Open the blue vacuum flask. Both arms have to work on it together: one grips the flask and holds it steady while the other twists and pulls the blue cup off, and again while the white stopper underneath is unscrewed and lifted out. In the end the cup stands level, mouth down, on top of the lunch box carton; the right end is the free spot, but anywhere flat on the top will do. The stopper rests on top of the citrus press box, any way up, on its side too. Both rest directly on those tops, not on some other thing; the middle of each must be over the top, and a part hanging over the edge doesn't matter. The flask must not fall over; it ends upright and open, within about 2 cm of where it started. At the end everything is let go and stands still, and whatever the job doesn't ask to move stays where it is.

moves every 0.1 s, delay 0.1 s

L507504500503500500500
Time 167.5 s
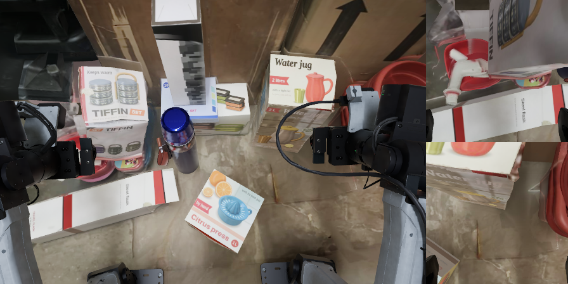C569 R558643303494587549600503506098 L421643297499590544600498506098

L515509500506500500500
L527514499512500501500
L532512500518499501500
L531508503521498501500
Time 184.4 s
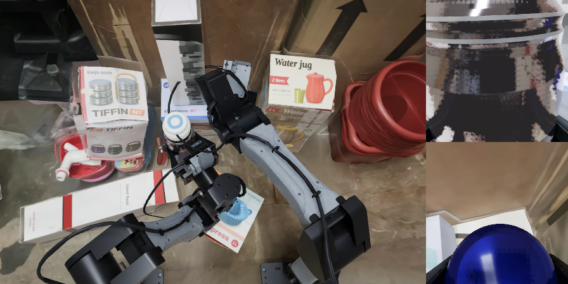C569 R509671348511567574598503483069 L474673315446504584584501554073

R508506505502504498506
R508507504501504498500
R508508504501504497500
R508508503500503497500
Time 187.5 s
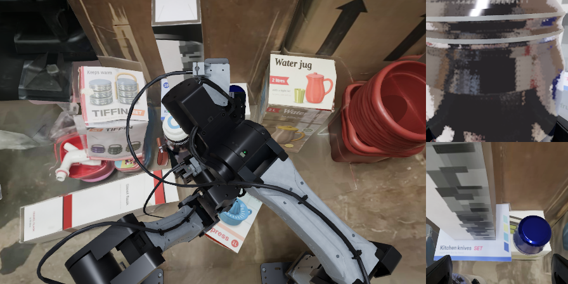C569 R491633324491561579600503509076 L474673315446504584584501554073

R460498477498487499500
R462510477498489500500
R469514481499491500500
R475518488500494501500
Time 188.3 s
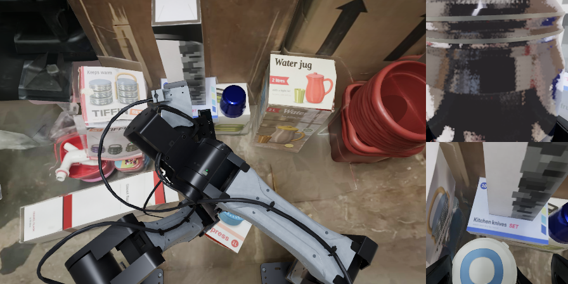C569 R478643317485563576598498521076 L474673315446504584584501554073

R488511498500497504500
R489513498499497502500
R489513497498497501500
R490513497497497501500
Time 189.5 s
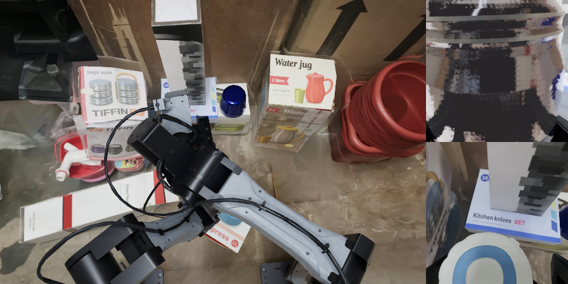C569 R477651317486563576598498520076 L474673315446504584584501554073

R489493496500496505500
R490492497500497504500
R494493498500498503500
R496493499501498503500
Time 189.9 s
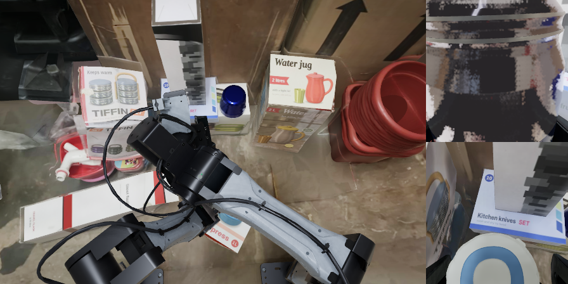C569 R476651317483563575598500522076 L474673315446504584584501554073

R497494499
R498495499
R500496499
R501496499
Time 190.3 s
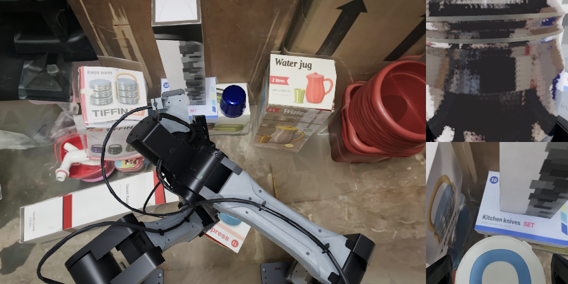C569 R475650317481563576597502523076 L474673315446504584584501554073

R501496499
R501497499
R501497499
hold
hold
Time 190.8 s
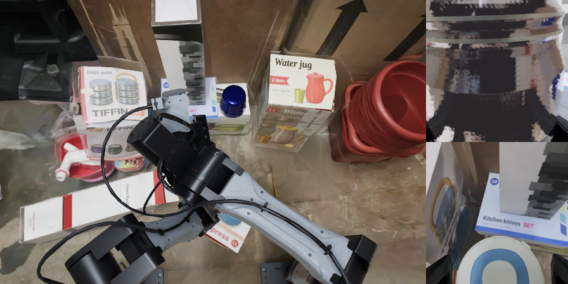C569 R475649317480562576597502523076 L474673315447504584584501554072

hold
hold
R500501500500501499463
R500501500500500499463
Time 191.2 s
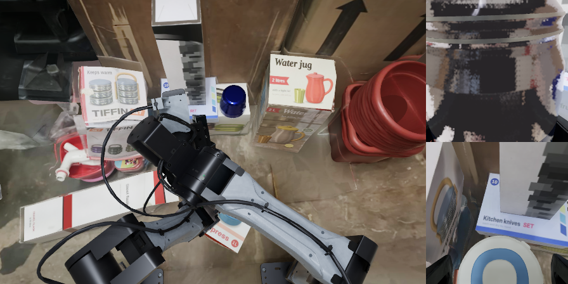C569 R475649317480562576597502523059 L474673315447504584584501554072

R500501500500501499480
R501501501500501499487
R501501501500501500487
R501501501500501500487
R500501501500497499490
R500501501500494499490
R500501500500486500490
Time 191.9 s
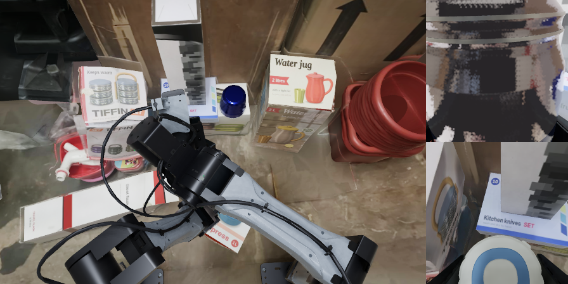C569 R475649317480562576597501524053 L474673315446504584584500554072

R499501500499479500490
R497501498500473500490
R496500498500471500490
R496500498500470500490
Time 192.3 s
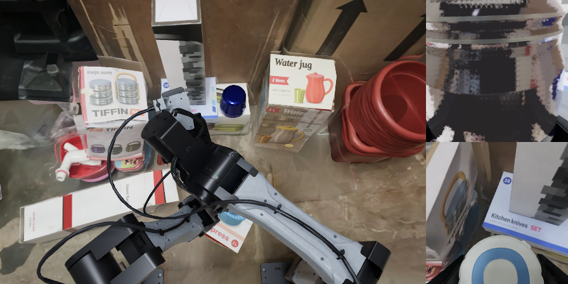C569 R475649316465563570590503543053 L474673315447504584585501553072

R496500497501469500490
R496500497501468500490
R496500497502468500490
R496500496502468500490
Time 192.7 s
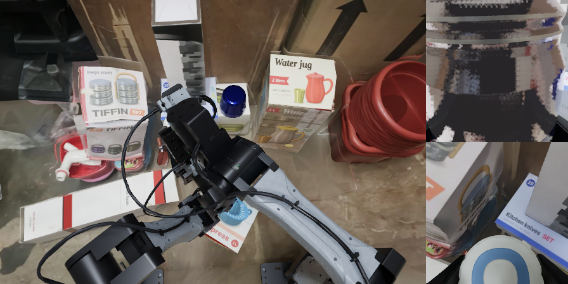C569 R475649315447564556575504566053 L474673315447504585585501553072

R496500496502469501490
R497500496502469501490
R496500496502469501490
R496499496501469501490
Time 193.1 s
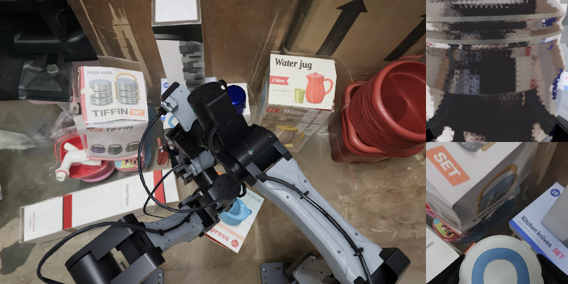C569 R475649314433563540554504584053 L474673315447504585585501553072

R497499496501469501490
R497499496501469501490
R498499497501469502490
R498499497501469502490
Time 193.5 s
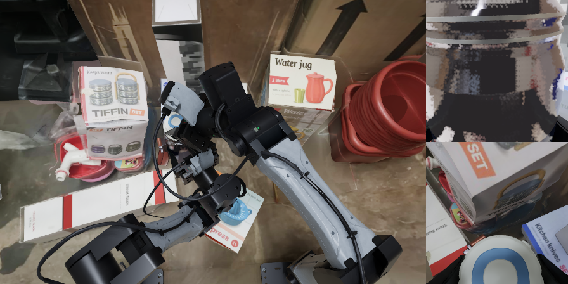C569 R475649314426564519528504596053 L474673315447504585585501553072

R499499497500470503490
R499498497500472503490
R500498497500474503490
R500492498500486503490
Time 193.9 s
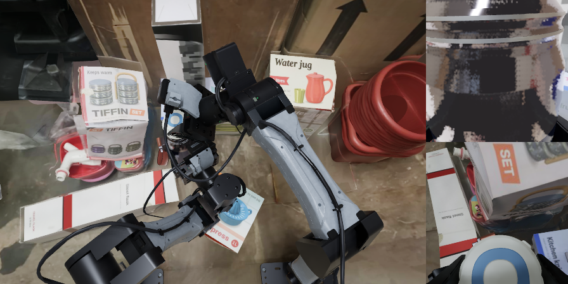C569 R475646313423564499502503600053 L474673315447504584584501554072

R501486499499498502490
R501475501499510503490
R501466502499518503490
R502464503499522502490
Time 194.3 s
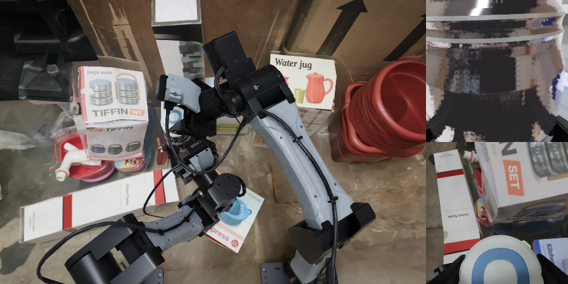C569 R475642313423564501504504600053 L474673315446504584584501554072

R502461504500523502490
R501472503499516503490
R501486501498510502490
R501497501496505502490
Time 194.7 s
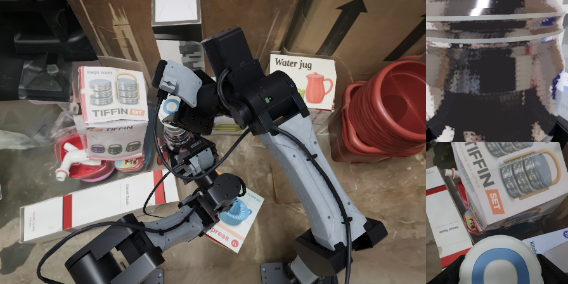C569 R475632314424563517522500598053 L474673315446504584584500554072

R500500500497503502490
R499499499497501502490
R499499498498500502490
R499499498
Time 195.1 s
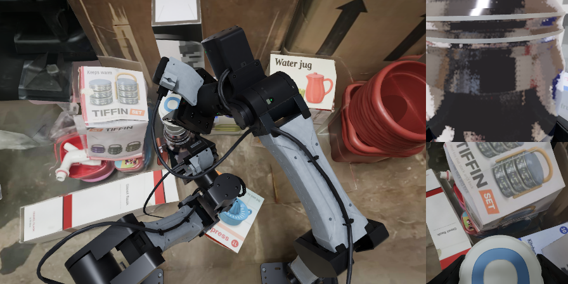C569 R475632315425563518525502597053 L474673315446504584584500554072

R499499498
R499500498
R499500497
R500499498
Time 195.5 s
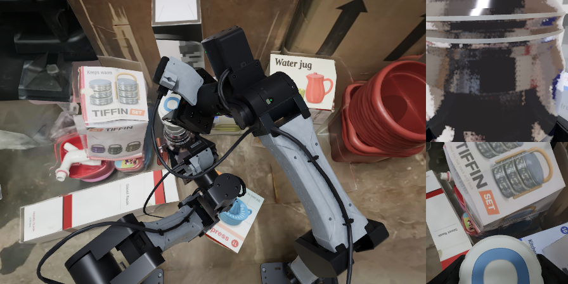C569 R475632315424563517525503597053 L474673315446504584584500554072

R500498498
hold
hold
hold
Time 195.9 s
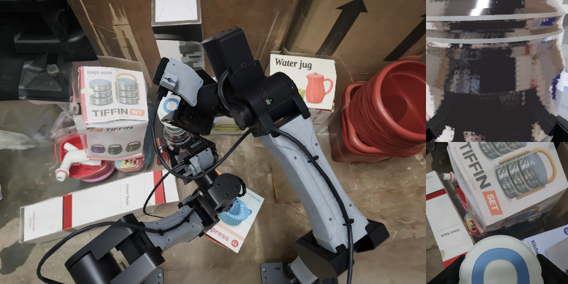C569 R475632314424562517524504597053 L474673315446504584584500554072

hold
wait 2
R511492503499505498490 L500500500500500500504
R522483506498510497490
R532487504496517494490 L500500500500500500514
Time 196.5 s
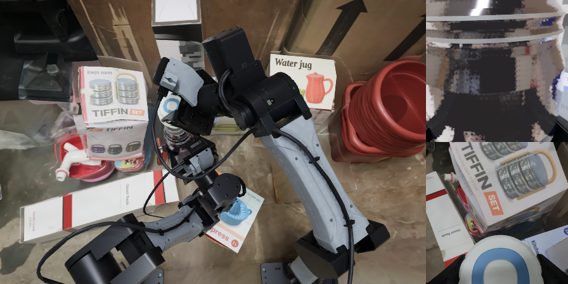C569 R476628314423561518525503597053 L474673315446504584584500554073

R540503504492522490490 L500500500500500500506
R542524500487525486490 L500500500500500499511
R544529497485527486490 L501498501502501497505
R546528497486528487490 L503497500502502496505
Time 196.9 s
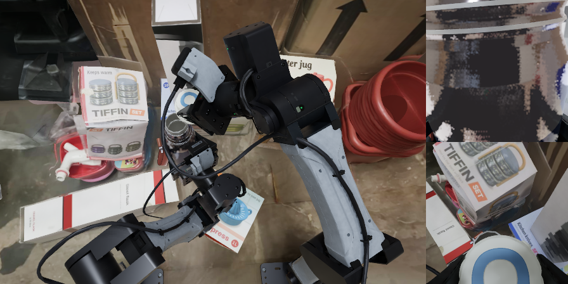C569 R487627313432568529544506590053 L473674315446505584584506554086

R547525498487528488490 L504496498503503495500
R547524499487528488490 L509495488503509495500
R547524499487527489490 L515493477503514495500
R546526497486527489490 L518492470503519495500
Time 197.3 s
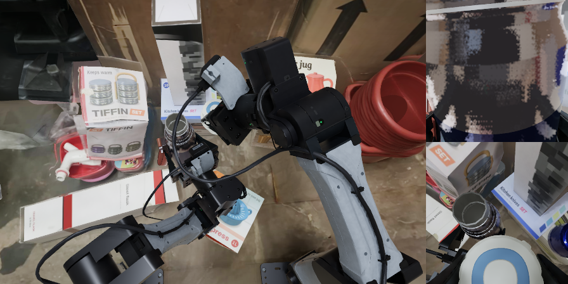C569 R499631311446576536565511575053 L474675311451505587587507549086

R547526495485527490490 L520490471503520494500
R544526493485526490490 L516488477499520492500
R541526492484526491490 L514486483496521491500
R537527490484525491490 L504486487491520491500
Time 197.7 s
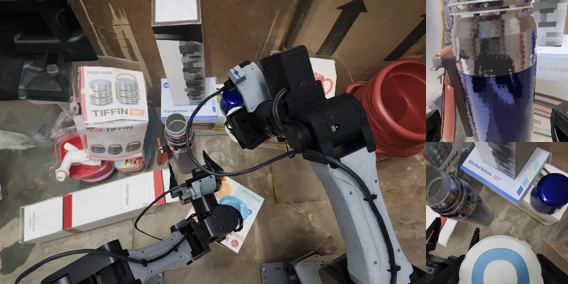C569 R510637309459583537582515556053 L479672303469507595595503531086

R534528488483525492490 L496493488486520493500
R529529486483524493490 L484499488481519497500
R526528485484523493490 L475500487478517498500
R520523488487519494490 L476502489481513499500
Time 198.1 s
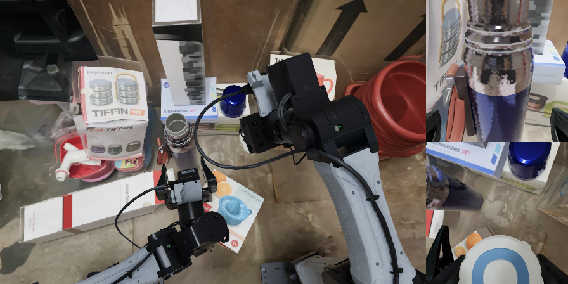C569 R517643306469590532592519535053 L473666299487520597599499514086

R518523486486519494490 L476502489481511499500
R516525484485520495490 L477500489481511499500
R514530480483522495490 L484498492486509498500
R511533478482523496490 L494496494492507497500
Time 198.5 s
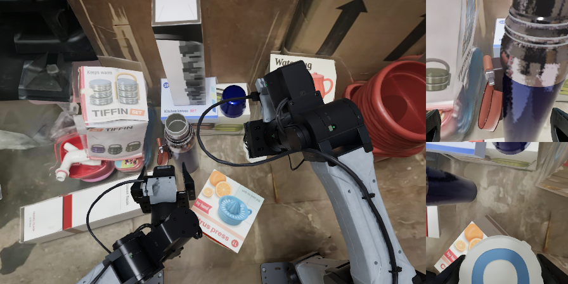C569 R519649302474593525596522516053 L463665296493536593600500508086

R508533476481523496490 L505500497495506498500
R503533475481522497490 L506498500497504498500
R500533474481521498490 L505494501499502497500
R498533473482521499490 L504490502501501496500
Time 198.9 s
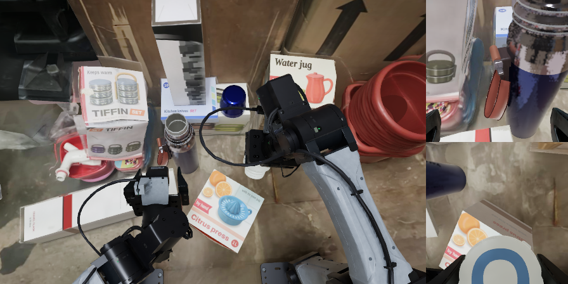C569 R519658296478597513597523492053 L463667295497541591600501503086

R495530474482521500490 L503489502502500496500
R492526476483521501490 L501492502502500497500
R490522477482521500490 L500496501
R488520476482520499490 L500497501
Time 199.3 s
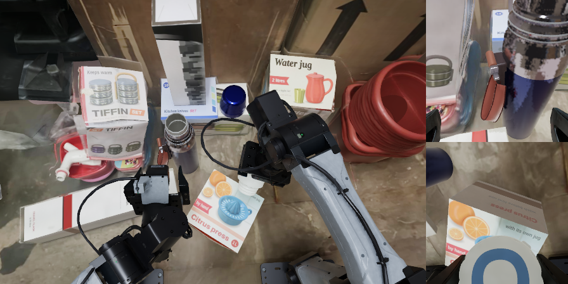C569 R515666289477597501593523470053 L464665295498541591600499502086

R486516475480519498490 L501498501
R485515474478519497490 L501498501
R484513474476519495490 L501498501
R484513472474519494490
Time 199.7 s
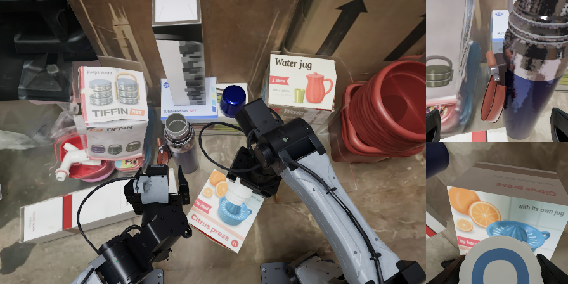C569 R508668285472596492585521452053 L464665295499540592600499502086

R487514473475517494490
R490513475477516494490
R497516480482512494490
R501520483485508493490
